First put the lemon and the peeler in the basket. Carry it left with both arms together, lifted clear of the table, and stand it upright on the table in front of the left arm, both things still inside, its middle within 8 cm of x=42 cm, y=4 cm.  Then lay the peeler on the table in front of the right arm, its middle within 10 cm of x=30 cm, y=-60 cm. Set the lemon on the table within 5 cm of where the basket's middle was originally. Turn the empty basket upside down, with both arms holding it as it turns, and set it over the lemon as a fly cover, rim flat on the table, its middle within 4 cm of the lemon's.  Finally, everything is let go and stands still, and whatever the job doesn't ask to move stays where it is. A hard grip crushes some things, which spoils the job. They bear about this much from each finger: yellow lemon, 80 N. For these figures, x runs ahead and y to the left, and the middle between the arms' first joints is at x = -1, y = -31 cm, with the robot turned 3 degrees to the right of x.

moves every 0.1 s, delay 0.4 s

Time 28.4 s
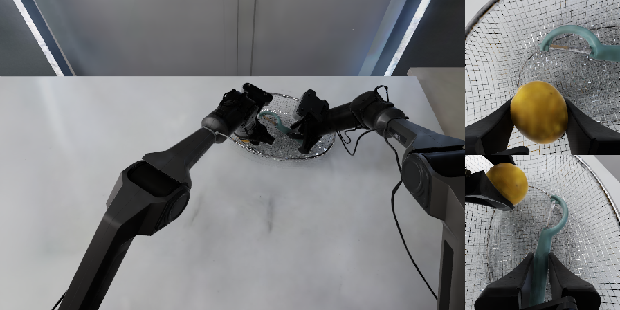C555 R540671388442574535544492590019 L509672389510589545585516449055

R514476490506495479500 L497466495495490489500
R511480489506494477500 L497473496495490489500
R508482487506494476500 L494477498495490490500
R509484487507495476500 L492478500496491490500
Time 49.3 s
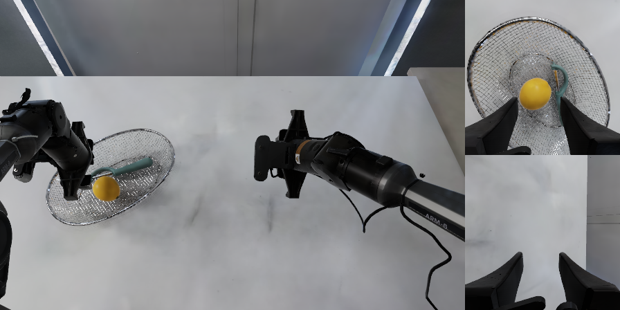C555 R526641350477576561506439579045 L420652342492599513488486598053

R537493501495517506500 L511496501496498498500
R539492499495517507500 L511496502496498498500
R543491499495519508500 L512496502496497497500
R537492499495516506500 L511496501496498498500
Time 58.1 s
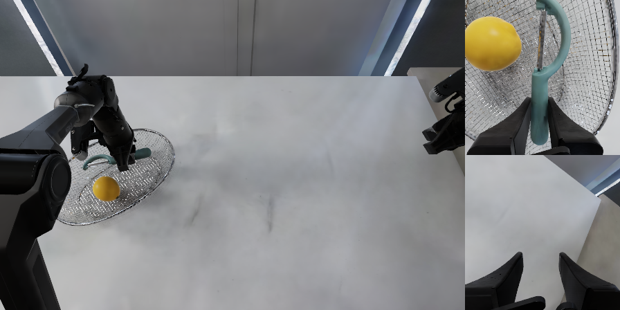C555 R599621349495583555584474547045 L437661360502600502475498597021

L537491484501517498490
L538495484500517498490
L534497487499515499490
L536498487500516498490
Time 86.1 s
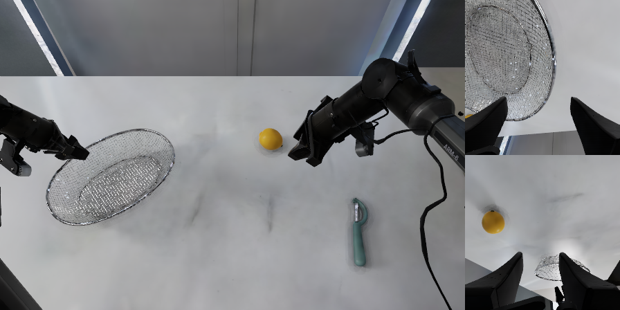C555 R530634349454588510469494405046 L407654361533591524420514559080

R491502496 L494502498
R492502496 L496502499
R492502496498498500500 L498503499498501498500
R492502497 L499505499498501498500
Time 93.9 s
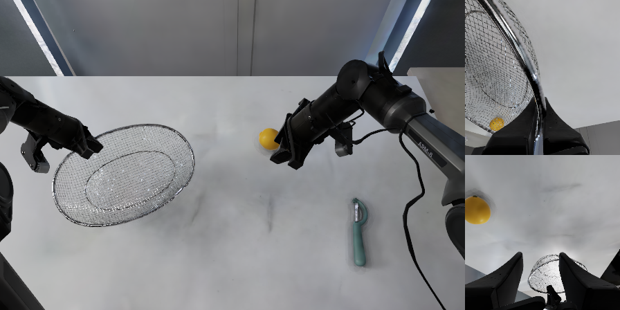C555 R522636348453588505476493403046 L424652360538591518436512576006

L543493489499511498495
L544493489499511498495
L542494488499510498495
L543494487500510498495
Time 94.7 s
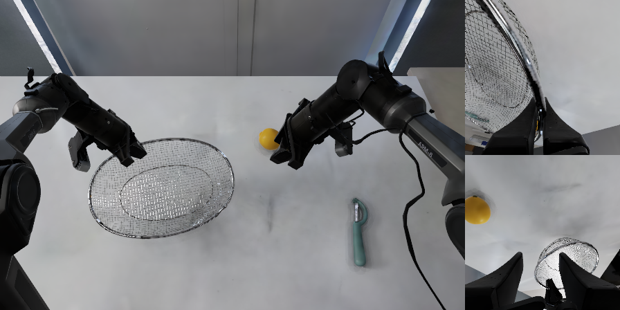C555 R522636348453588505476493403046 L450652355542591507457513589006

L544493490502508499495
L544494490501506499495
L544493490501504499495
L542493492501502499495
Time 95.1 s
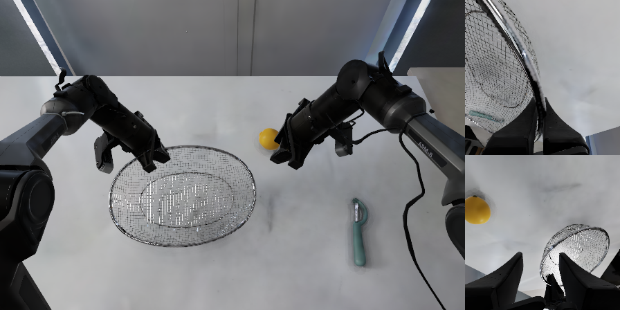C555 R522636348453588505476493403046 L464651352543590503469511594006

L532492495
L527492497
L524493497
L521494498
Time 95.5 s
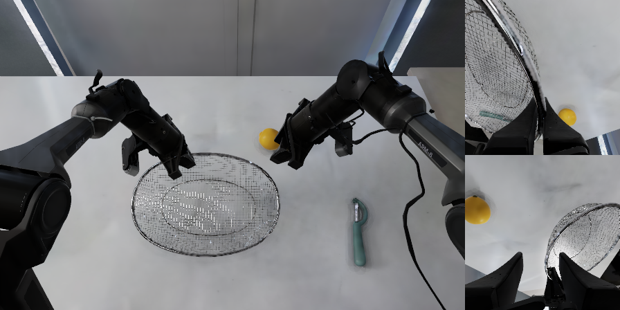C555 R522636348453588505476493403046 L478651348543590500478510597006

L518496498
L514497498500499499495
L511497499
L509496500
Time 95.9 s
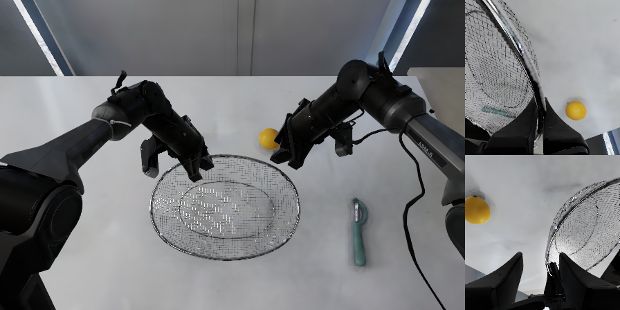C555 R522636348453588505476493403046 L488650347544590500479510597006

L510496500
L510496499
L510496499
L507496500
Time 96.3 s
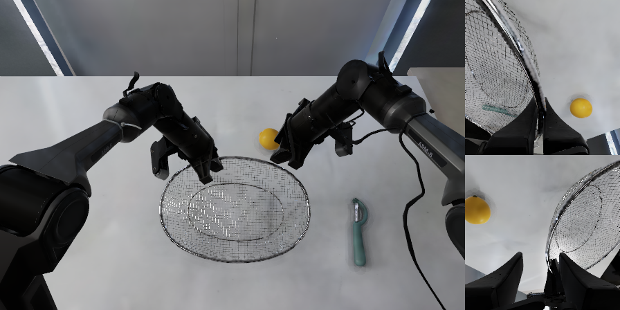C555 R522636348453588505476493403046 L493650346544590500479510597006

L503496501
L501496501
L500496501
L500496501
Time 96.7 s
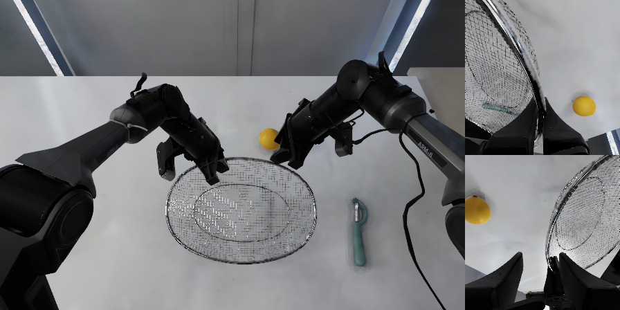C555 R522636348453588505476493403046 L496650345544590500479510597006

L500496501
L500496501
L500497501
L500497500
L500498500
L500498500
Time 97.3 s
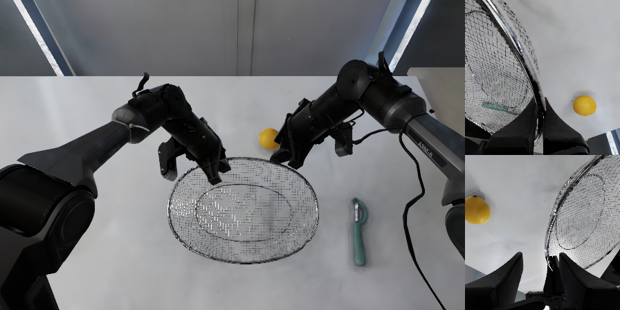C555 R522636348453588505476493403046 L496650345544590500479510597006

L500498500
L500498500
L500498500
L500498500
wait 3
R497505500499499500500
R495510499498499500500
R491517499496499500500
R489520500496499500500
R490521500497499500500
R491517501
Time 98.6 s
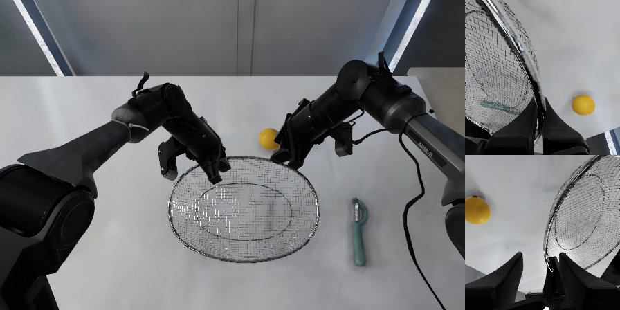C555 R522636348453588505476493403046 L496650345544590501478510597006

R493514502499500500500
R494511503
R495510503
R495509503
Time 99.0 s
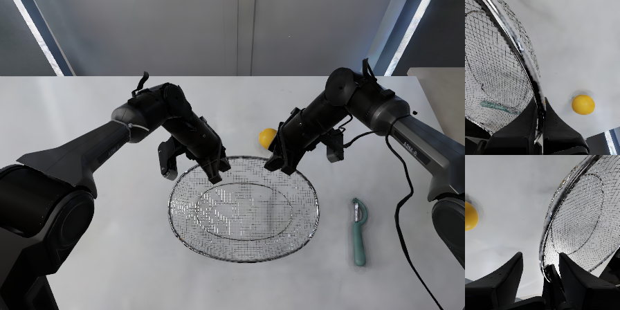C555 R519642347453589500477488403046 L496650345544590501478510597006

R495509503500500500500
R495510503
R496507503
R497503503
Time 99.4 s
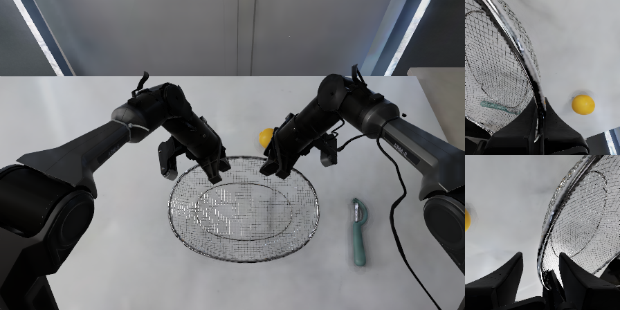C555 R517646346454589498478486404046 L496650345544590501478510597006

R498501503
R499501504
R499501504
R499501504
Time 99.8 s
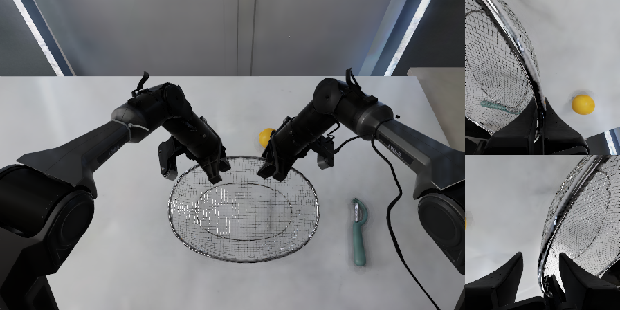C555 R516648346454589497478485404046 L496650345544590501478510597006

R500501504
R499501504
R499501504
R500500504
R500500504
R500501504
R499500504
R499500503501500500492
R500500504501500500492
R500500504501500500485
R499500504501500501485
R499500505501500501485
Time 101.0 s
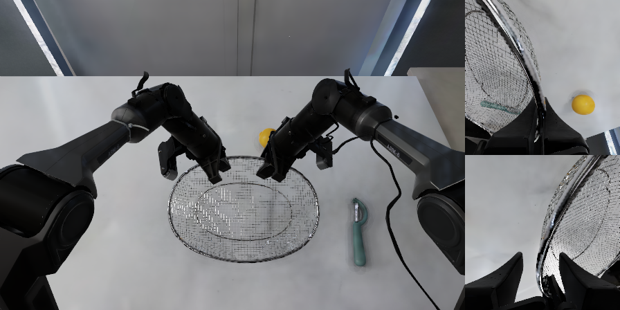C555 R516648346454589497478485404044 L496650345544590501478510597006

R499500505501500501485
R500500505502500500487
R500499505502500500490
R500499504502500500493
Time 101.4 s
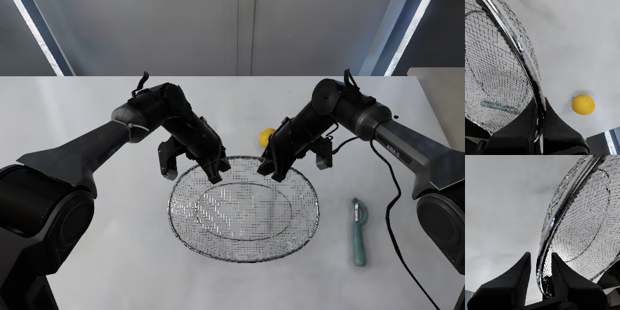C555 R515648346454589497478485404024 L496650345544590501478510597006

R500499504501501500495
R500499504501501500495
R500499504501501500495
R502489509509502500495 L502491505508500500495
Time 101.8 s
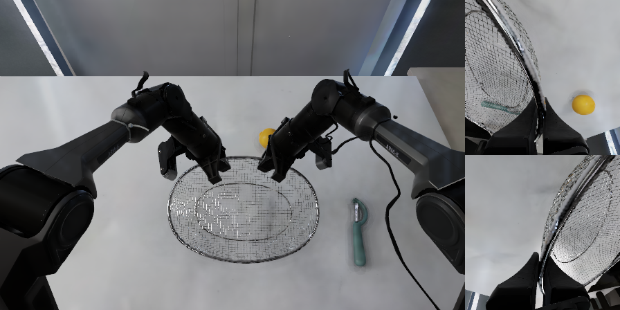C555 R515649346454589497479485403007 L496649345544590501478510597006

R504479514517503500495 L504481511516501500495
R507469517524503500495 L506471515522501500495
R508464519526504500495 L507466516525502500495
R508462518527504501495 L507463514525502500495
R509460517527504501495 L507462514525502500495
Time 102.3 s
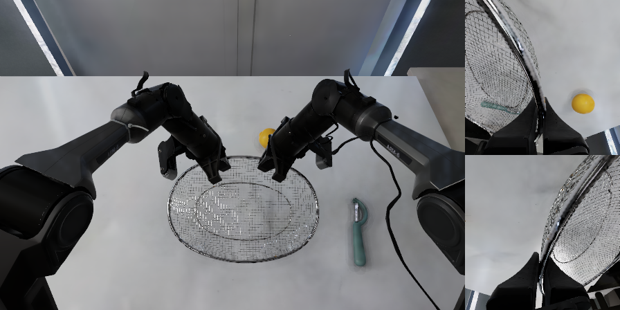C555 R516648347454589499479489403006 L496648346544590504479506598006

R509459517527504501495 L507461514525502500495
R509457518527504500495 L508460514525501499495
R509456519528503500495 L508459515525501499495
R509454520528503500495 L508458516525501499495
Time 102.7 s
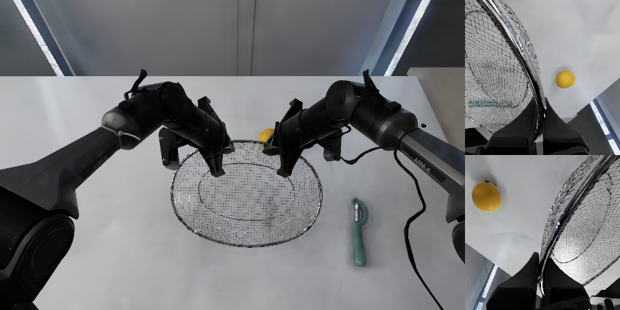C555 R518637350454585524477514404006 L499638351544586526482480596006

R510455522528504500495 L509459517525501499495
R510454522529503500495 L509459518525501498495
R510456524529503500495 L509461519526501498495
R510456524529503500495 L509462520526502498495
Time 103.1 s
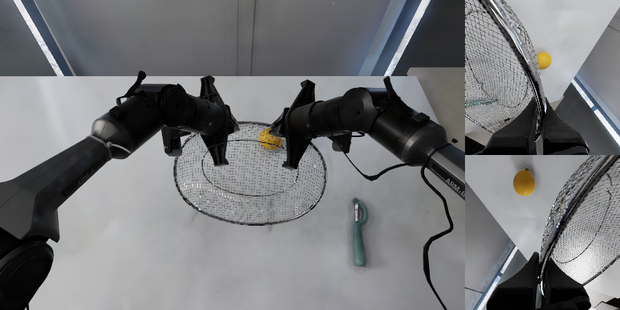C555 R520625354455576547475539412006 L501625355546576546484455588006

R509457526530503500495 L509464522526502498495
R510458527530503500495 L510465523526502498495
R511462530530502500495 L511469525527500498495
R512466531530502499495 L512474526527499498495
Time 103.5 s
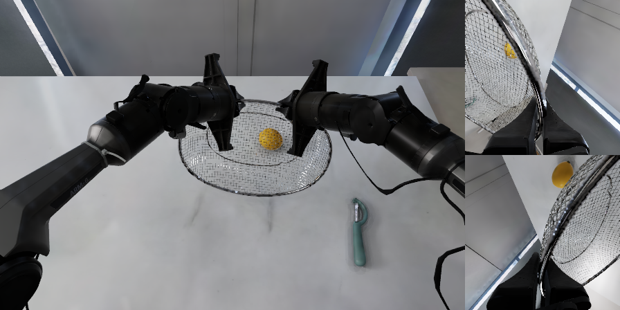C555 R523613360457561566474562426006 L504614361547561564486434574006

R514475534530502499495 L514483529526500496495
R513483536530502499495 L514491531526502496495
R514495537529501499495 L515504532525503496495
R514503536528501498495 L515513531524504497495
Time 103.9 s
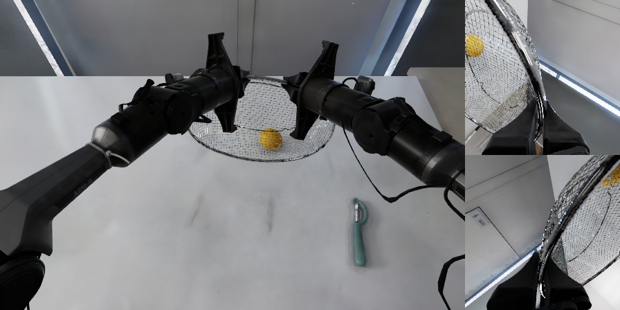C555 R525604367459540582473580447006 L506604369549540577486416553006

R514511532525501499495 L514522527521503497495
R514515528523500499514 L514527523519502497495
R512510521519500500496 L511521516515501497495
R512512517517500500493 L511524511513501498495
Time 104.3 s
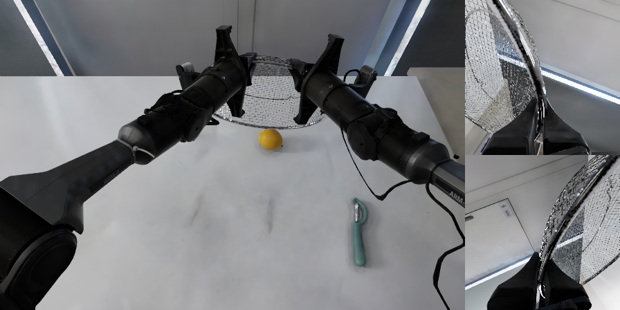C555 R529604378461518590475593471006 L510603380551518584484406529006

R512517514515500499495 L510528510513501500495
R513519514515501499495 L511530510512501499495
R512511511513501500495 L510523507509501498495
R511507508511501501495 L509519504508501498495
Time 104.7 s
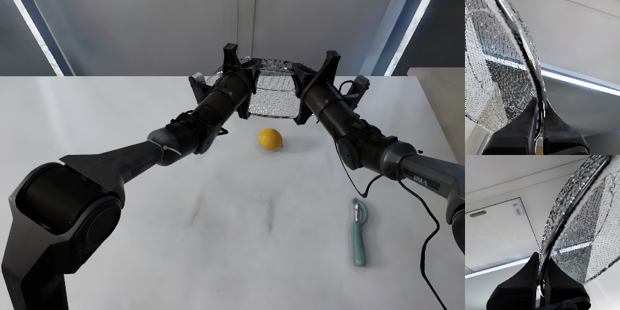C555 R532614386461503592477597487006 L514614388553502585481403514006

R510502506511500501495 L508515502507501498495
R510501506510500501495 L507514501506500498495
R509500505509500502495 L507513501505500498495
R508497504508500502495 L506510500504501498495
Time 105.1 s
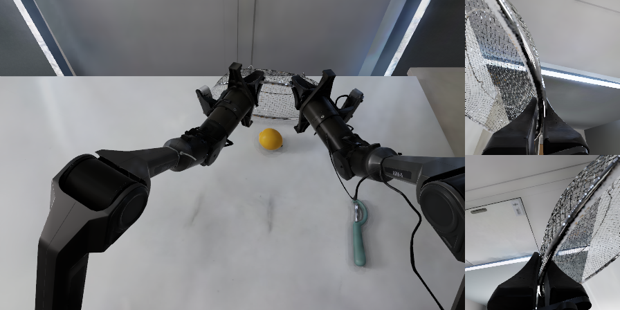C555 R535625390461497592480598495006 L516625392553495585482402506006

R508496504508501502495 L505508500504501499495
R506497504506501501495 L504510500
R506499504505500501495 L504512500
R506501504505500501495 L503514500
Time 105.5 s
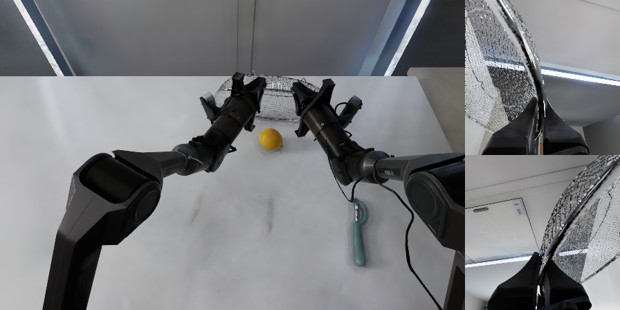C555 R536630391461493592481598500006 L518630393553491584481402501006

R506503504504500501495 L504516500500501499495
R505503504503500501495 L503515500
R505502503 L503515499
R505501503 L502514499497501499495
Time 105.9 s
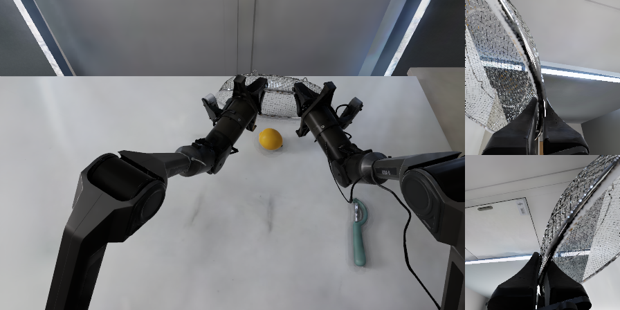C555 R537631391461489592481598504006 L518630393553487584481402497006

R505501503 L502514499497501499495
R504501503 L502514499497501499495
R504501503 L502514499497501499495
R504501503 L502514499497501499495
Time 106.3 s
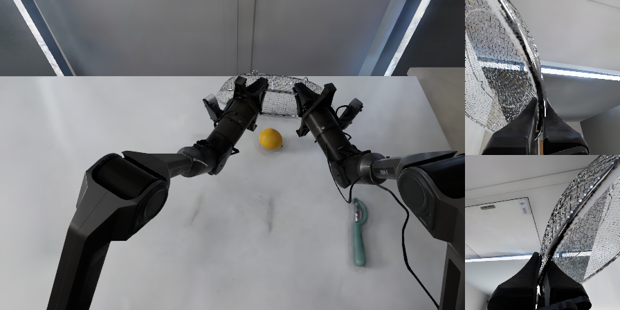C555 R537631392461487591481598506006 L519631393553485583481402495006

R504501503 L502514499497501499495
R504501502 L502513499497501499495
R504501502 L501512499497500499495
R504501502 L501510498496500500495
R504501502 L502510499496501500495
R504501502 L502511499496501500495
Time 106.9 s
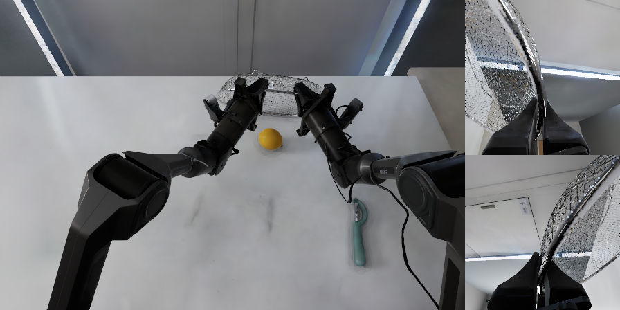C555 R537632392461486591482598507006 L519631393553484583480402494006

R504501502 L501511499496501500495
R504501502 L502510499496501500495
R503501501 L502510499496501500495
R503500501 L501510499496500500495
R503500501 L501511498496501500495
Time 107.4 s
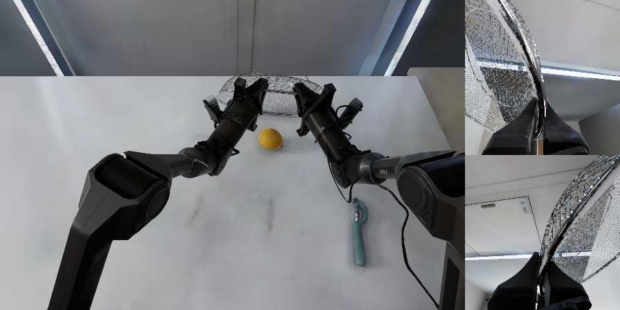C555 R537632392461486591482598507006 L519631393553484583479402494006

R503501501 L502510498496501500495
R503500501 L501511499496501500495
R503500501 L501510499496501500495
R502500501 L501510499496501500495
R503500501 L501510499496500500495
R503500501 L501510499496500500495
R503500501 L501510499496501500495
R501505498497501500514 L500515497496501500514
R499510495496501499508 L499520495496501500508
R499513490495501496500 L499521490497500501500
R495510485498500492500 L499514488501499503500
R493505484500499492500 L498506488503499503500
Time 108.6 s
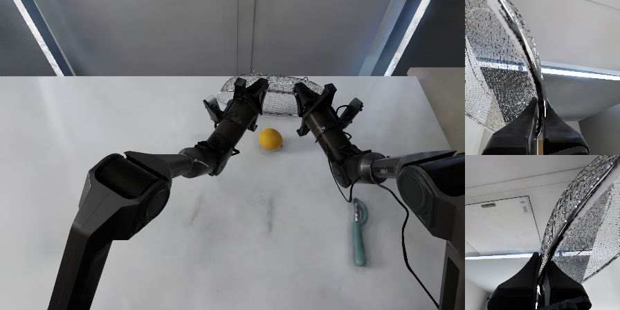C555 R537632392460486591482598507006 L519631393553484583480402494006

R492496488503499493500 L497501493503499503500
R491495488503499492500 L496501493502499503500
R491495487503499492500 L496501493502499503500
R491496486502499492500 L496502491502498504500
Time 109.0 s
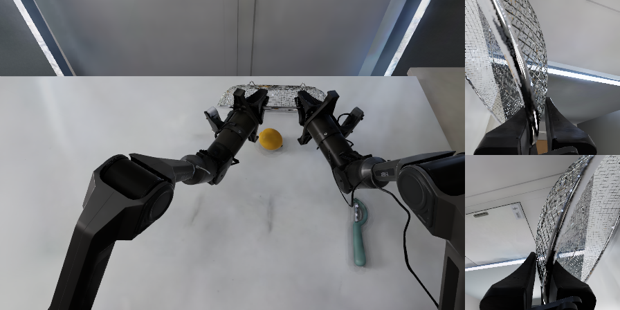C555 R540638390462493592477597498013 L519638390554487583476403501014

R491497486502499492500 L496503491501498504500
R491498486502499492500 L496503492501498504500
R492497489502499492500 L497503495501499504500
R492497492502499493500 L497502497501499504500
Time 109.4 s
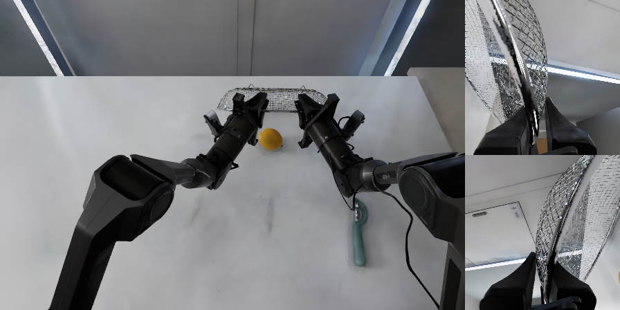C555 R540638388462494592478598498014 L519639388554486583476403499014

R492497493502498493500 L497502498501499504500
R492497493502498493500 L497502499501498504500
R492497493502499493500 L497502499501498504500
R492497494502499493500 L497502499501499504500
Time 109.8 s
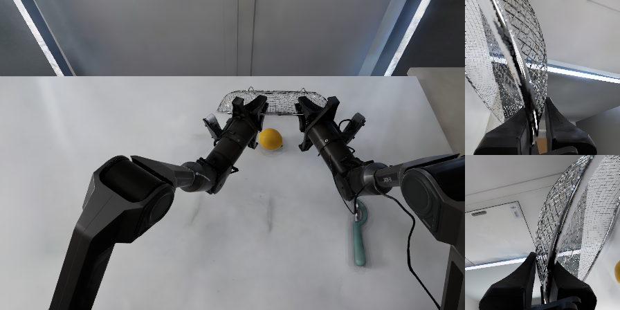C555 R539638386462494592479598497014 L519639386554485583476403499014

R492497494502499493500 L497502499501499504500
R492497494502499493500 L497502499501499504500
R492497494502498493500 L497502499501499504500
R492497494502498493500 L497502499501499504500
R492497494502499493500 L497502499501499504500
R492497494502499493500 L497502499501499504500
R492497494502499493500 L497502499501499504500
R492497494502499493500 L499502500501499503500
R492497494502499493500 L500501500
R492497494502499493500
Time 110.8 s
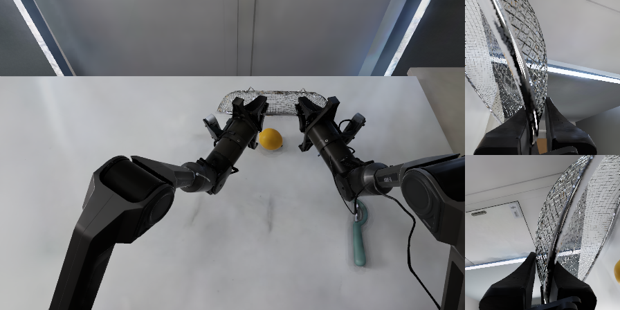C555 R539638386462495592479598497014 L519639386554485583475403499014

R492497494502499493500
R492494494500498491540 L497499500498500504540
R493492494498498490540 L495496499496500507540
R493492491496498490540 L496495495494501509540
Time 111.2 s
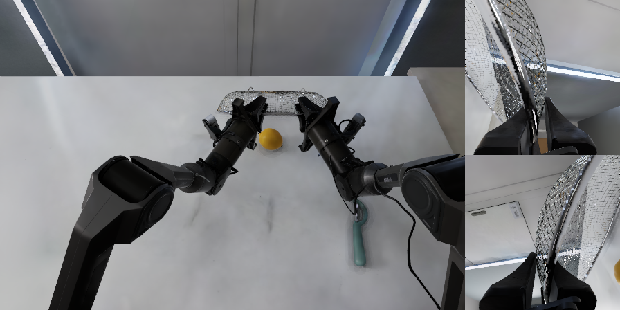C555 R539638386462495592479598497014 L518639385554486583477403498014

R493492487496498491540 L497491492494501509540
R492496485495497490539 L498493489494502510540
R491498485494497490523 L500497489493502511525
R490503486493497489507 L503504488492502512509
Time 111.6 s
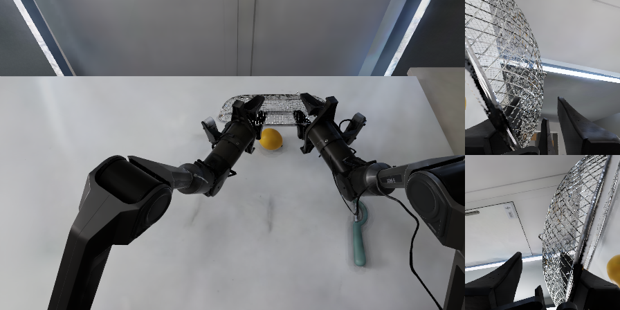C555 R539639385463501593484598492054 L518641384554493584482402504053

R490507486493497488500 L505508488492503512500
R491511488494497489500 L505512490493503511500
R492513490495497490500 L506513491493503510500
R492514491495497491500 L506514492494503510500
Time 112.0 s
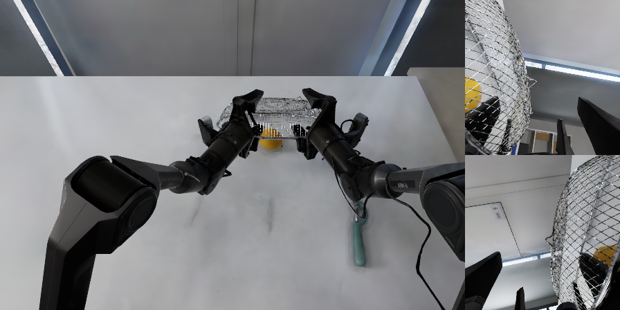C555 R539640381463514592491598481099 L516642381555508583493401514099

R493514492496497492500 L506514493494502510500
R493515493496497492500 L506515494495503509500
R493517494496497491500 L506515495495503509500
R493519495495498491500 L506514497495502508500
